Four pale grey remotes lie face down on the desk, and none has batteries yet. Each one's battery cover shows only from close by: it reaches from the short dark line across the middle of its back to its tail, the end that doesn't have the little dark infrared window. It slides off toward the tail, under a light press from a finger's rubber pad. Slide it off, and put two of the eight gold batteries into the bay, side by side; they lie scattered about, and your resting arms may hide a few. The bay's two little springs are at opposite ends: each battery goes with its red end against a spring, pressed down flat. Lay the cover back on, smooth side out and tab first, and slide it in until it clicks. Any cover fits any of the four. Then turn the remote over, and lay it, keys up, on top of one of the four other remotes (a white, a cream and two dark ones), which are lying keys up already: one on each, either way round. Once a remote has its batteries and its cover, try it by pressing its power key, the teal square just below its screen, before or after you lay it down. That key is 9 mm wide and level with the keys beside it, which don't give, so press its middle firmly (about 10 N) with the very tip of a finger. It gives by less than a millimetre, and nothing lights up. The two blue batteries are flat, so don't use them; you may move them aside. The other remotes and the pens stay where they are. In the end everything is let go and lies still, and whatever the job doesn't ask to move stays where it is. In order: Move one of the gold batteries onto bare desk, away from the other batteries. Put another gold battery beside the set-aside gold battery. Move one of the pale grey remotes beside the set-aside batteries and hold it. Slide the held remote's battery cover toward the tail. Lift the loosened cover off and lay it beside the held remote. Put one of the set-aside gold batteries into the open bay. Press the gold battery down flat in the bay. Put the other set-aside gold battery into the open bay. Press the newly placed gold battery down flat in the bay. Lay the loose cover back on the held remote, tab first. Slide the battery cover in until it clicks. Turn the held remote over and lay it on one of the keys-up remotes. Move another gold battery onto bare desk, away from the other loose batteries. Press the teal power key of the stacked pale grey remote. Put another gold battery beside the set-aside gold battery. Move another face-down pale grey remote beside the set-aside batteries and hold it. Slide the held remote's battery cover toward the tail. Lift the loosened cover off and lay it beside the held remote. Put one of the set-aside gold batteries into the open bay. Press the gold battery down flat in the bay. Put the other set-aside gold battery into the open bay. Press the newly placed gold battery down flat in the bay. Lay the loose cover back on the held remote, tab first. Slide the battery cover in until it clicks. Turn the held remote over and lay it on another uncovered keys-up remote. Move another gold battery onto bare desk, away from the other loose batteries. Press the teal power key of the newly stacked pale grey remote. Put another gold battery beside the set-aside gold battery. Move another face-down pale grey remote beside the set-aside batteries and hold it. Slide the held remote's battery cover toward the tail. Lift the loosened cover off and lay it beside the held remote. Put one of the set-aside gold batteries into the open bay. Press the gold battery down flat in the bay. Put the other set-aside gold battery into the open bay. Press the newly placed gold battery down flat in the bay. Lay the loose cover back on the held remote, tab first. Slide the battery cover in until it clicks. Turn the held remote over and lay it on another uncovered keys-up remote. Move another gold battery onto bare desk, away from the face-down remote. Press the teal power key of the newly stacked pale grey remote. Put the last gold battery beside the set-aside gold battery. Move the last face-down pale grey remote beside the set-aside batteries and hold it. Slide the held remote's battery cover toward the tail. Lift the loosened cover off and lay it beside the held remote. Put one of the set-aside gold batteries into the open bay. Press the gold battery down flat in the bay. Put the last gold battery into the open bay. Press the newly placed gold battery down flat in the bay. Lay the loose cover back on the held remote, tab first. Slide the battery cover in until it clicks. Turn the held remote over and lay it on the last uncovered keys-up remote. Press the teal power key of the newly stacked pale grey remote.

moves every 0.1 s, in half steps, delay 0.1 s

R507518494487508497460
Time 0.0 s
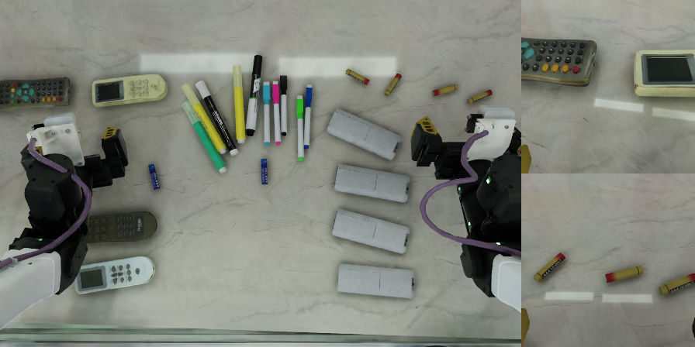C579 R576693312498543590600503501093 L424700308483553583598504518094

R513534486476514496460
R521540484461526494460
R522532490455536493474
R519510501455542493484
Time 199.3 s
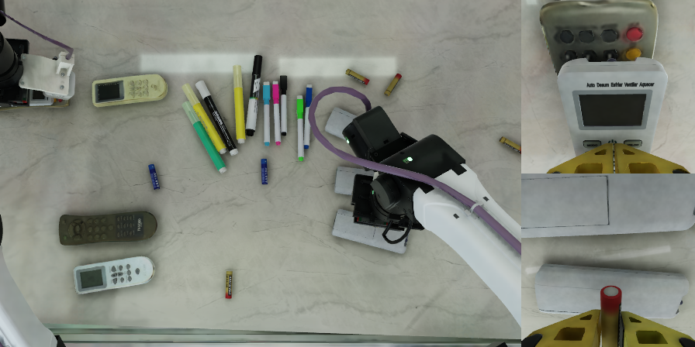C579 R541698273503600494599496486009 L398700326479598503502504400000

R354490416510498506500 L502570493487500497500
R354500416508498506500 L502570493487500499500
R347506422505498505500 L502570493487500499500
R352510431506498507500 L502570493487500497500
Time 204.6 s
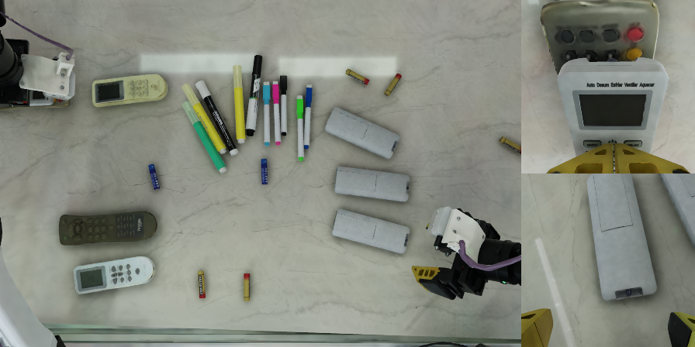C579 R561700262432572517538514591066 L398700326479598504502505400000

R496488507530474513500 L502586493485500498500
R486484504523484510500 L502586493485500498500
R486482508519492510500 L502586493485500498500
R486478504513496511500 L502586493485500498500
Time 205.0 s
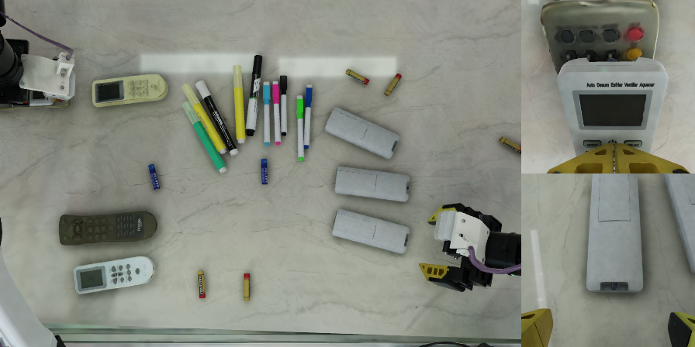C579 R563701264429569516526505596066 L398700326479598504502505400000

R485478500509500512500 L502586493485500498500
R484476496505500513500 L502586493485500498500
R486476493503500512500 L502586493485500498500
R485478491503500512500 L502586493485500498500
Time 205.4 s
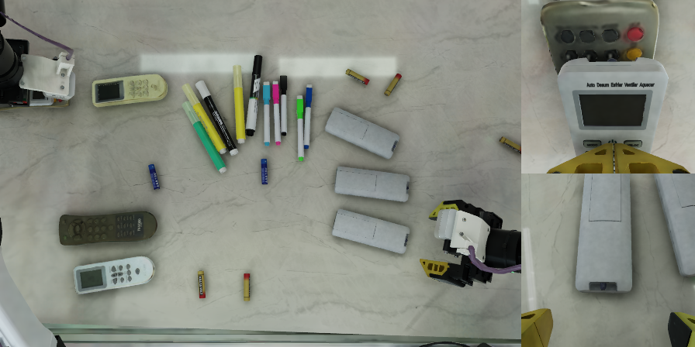C579 R564701266429569518525501597066 L398700326479598504502505400000

R485478489503500512500 L502586493485500498500
R487478489503500512500 L502586493485500498500
R489482488500500508500 L502586493485500498500
R491488488 L502586493485500498500
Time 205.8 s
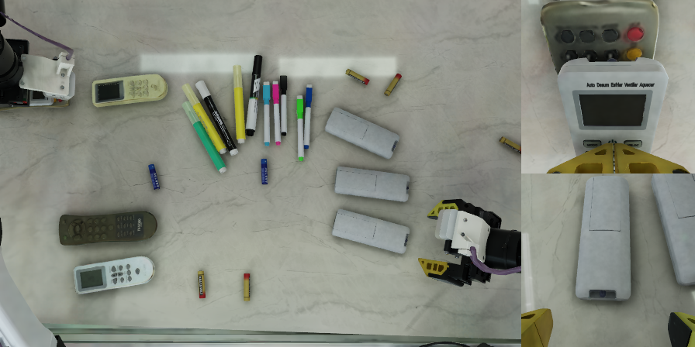C579 R562700266427566519525500597066 L398700326479598504502505400000

R493494489 L502586493485500498500
R496500493 L502586493485500498500
R499502496 L502586493485500498500
L502586493485500498500
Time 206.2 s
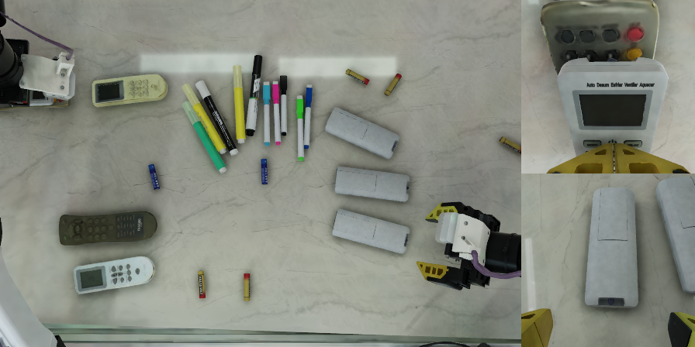C579 R561698265426564518525501597066 L398700326479598504502505400000

L502586493485500498500
L502586493485500498500
R500512515507500496500 L504580491485500498500
R497522530515500494500 L503572489483500496500
R487540537515500494500 L504556484481500497500
R477550539515502494500 L504538483478500495500
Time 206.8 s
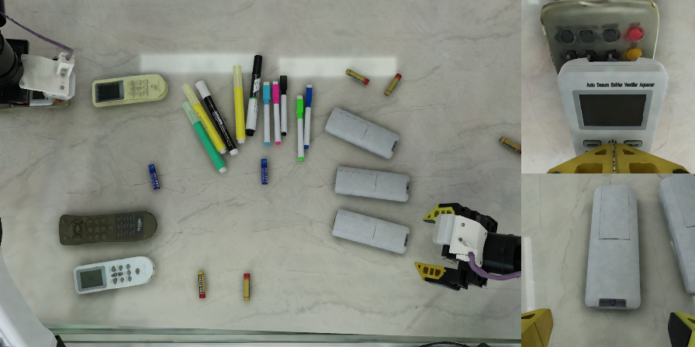C579 R561700264426564519524500597066 L398700326479598504502505400000

R476552527504504499500 L504514483478500495500
R482546517496506501500 L503492481478500495500
R490532517496506501500 L504470483483500496500
R493522514496506501500 L502458485485500498500
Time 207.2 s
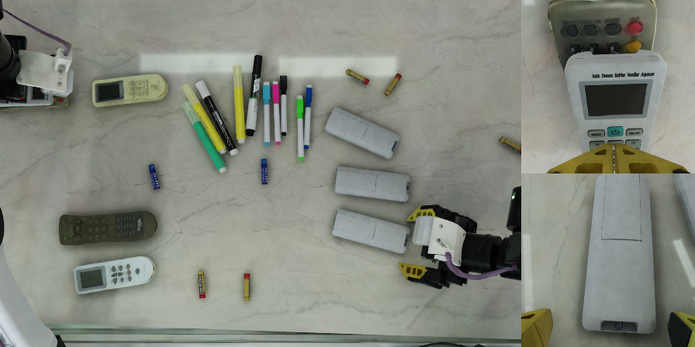C579 R556707265426565517523500597066 L398697327479598502502503400000

R497514513 L501470489485500498500
R500510515 L500482494487500499500
R500508515 L501508489485500498500
R501508512 L504530483483500496500
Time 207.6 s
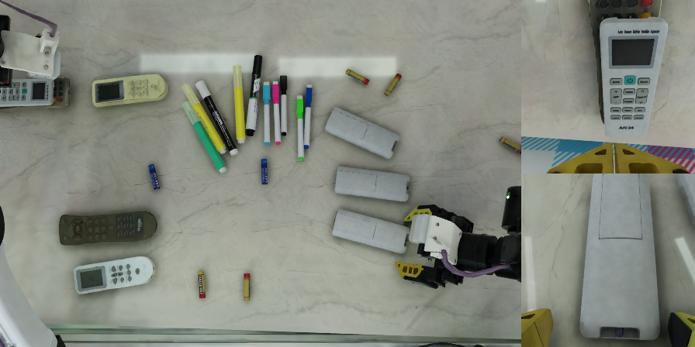C579 R556709265426565517524502597066 L397686329478597506502507400000

R501508512 L504538483481500497500
R501508510 L503538487483500496500
R501506510 L501538489483500498500
R500502508 L502536491485500498500
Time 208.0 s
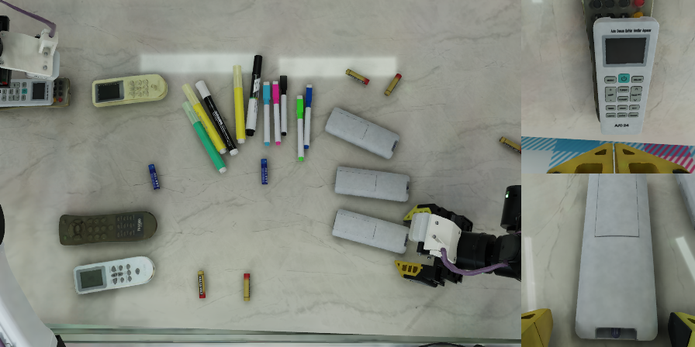C579 R556709265426565518525502597066 L398685328479598504502505400000

R499500504 L502530491487500497500
L502518491491500498500
L501504496
hold
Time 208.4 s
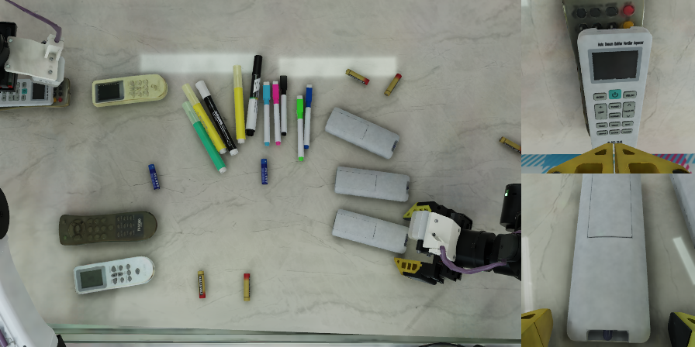C579 R556710266426565518525501597066 L398690327480598498502498400000

hold
hold
hold
hold
R500500500501500502470 L501500502502500499523
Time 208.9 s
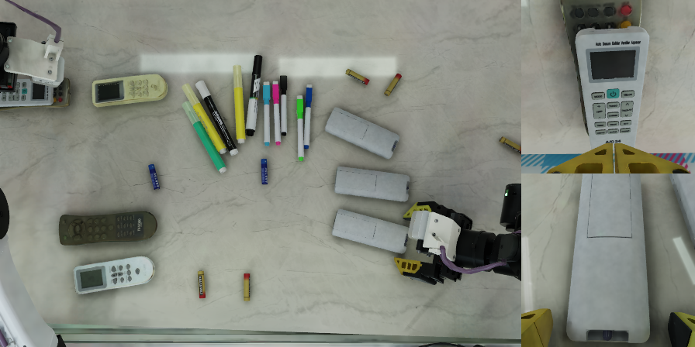C579 R556710266426565518525501597066 L398690327480598498502498400000

R500500500501500502470 L501500502502500499523
R500500500500500500484 L501500502502500499516
R500500500500500500492
R500500500500500500492
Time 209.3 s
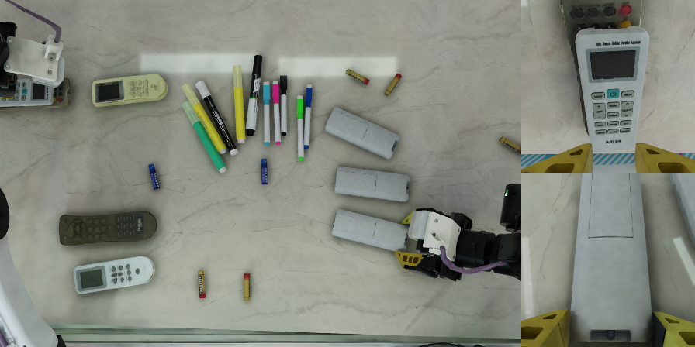C579 R556710266426565518525501597044 L398690326480598498502498400023

R500500500500500500492
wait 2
R500478508504500499490
R501458518508500498490
R489452521515504496490 L514496490496496499500
R475452525521510494490 L529494478491490498500
R455456526521522494490 L568490453482480494500
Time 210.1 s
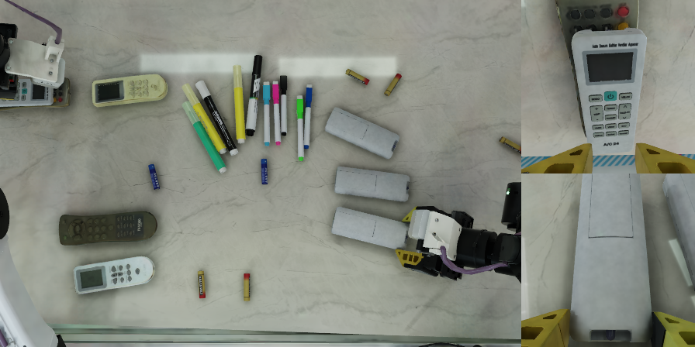C579 R555707267426565520525499597044 L398690326480598497502497400023

R441462528519534493490 L603486428473470491500
R436466533514544496490 L646486419471460485500
R439464545510556499490 L670486415472450478500
R440464549507562504490 L675486403469442475500
